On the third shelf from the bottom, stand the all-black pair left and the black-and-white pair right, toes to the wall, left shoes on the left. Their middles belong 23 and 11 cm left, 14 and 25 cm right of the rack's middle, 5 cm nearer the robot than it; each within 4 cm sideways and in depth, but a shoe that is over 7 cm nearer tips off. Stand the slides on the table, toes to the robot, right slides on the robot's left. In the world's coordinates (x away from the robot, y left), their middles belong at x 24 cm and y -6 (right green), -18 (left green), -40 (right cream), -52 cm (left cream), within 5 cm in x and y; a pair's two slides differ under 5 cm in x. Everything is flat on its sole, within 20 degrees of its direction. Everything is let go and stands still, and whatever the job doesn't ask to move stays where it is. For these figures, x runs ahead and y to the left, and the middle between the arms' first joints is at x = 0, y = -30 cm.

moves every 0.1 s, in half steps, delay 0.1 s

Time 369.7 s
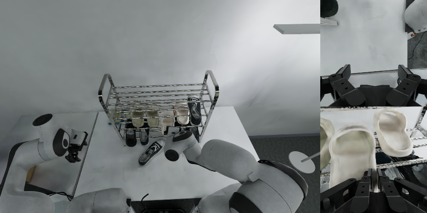C549 R521718385510559580599500487009e572612267 L386693332503600501495501400085e428631220

R503502487
R503504487
R501508486
R500506487
R501502493
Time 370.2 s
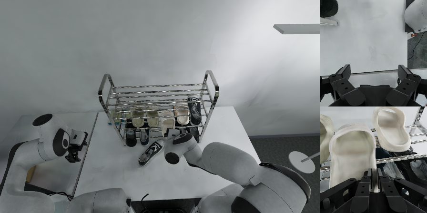C549 R521720382510559580599500487009e573613265 L386693332503600501495501400085e428631220

R503500497
R503498500503500500523
R503498500503500500523
R503500497503500500521
R503500497500498500513
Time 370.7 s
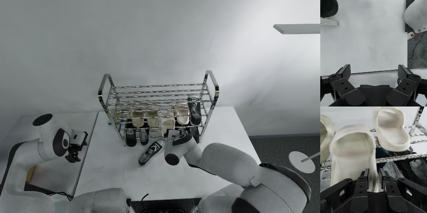C549 R521720382510559580599500487023e573613265 L386693332503600501495501400085e428631220

R501500498500500500505
hold
hold
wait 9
R504488508492502501500
R505476517486504501500
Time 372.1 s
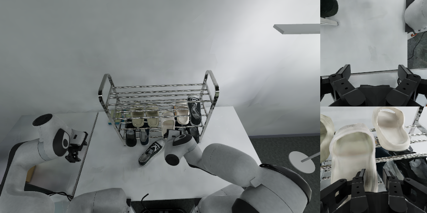C549 R521720382511559580599500487032e573613265 L386693332503600501495501400085e428631220

R506478533479502504500
R507492539476500504500
R506506543473500504500
R502502545475500503500
R498502540479500504500
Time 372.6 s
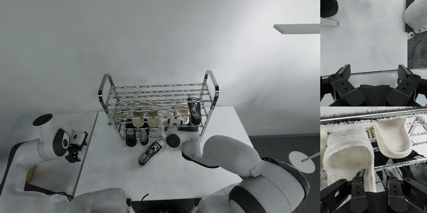C549 R523717391510574567599500485032e573612271 L386693332503600501495501400085e428631220

R501504537483500505500
R501502521493500502500
R499504520
R498506519
R501508527
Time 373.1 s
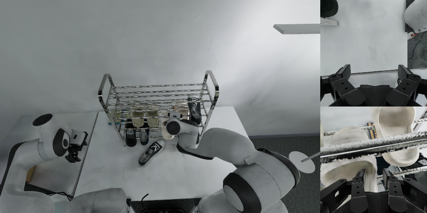C549 R523718398509580560599500485032e572612278 L386693332503600501495501400085e428631220

R502504517
R502498504
R501496498
R501498498500500500468
R501500498500500500468
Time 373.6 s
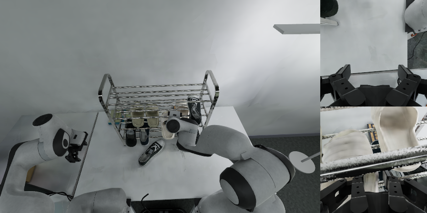C549 R523719400509580560599500485030e571613281 L386693332503600501495501400085e428631220

R501500498500500500472
R501498498500500500481
R500498500500500500488
R500498500500500500490
R500500500500500500490
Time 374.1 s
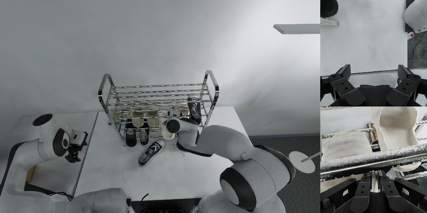C549 R523719400509580560599500485010e571613280 L386693332503600501495501400085e428631220

R500500500500500500491
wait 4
R499494494
R500490487
R501488483
R501492483
R500496487
R499498494
